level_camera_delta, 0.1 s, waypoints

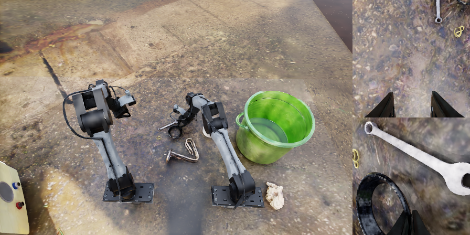R 1 1019 592, -58 76 -28, 45 59 68, 5. L -280 849 584, 39 90 20, 47 0 -88, 36. Camera 1042, -1 84 54, 100 1 0

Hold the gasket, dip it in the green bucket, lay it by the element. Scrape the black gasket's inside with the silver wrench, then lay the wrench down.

R493501492497499503495 L500500500499499501501
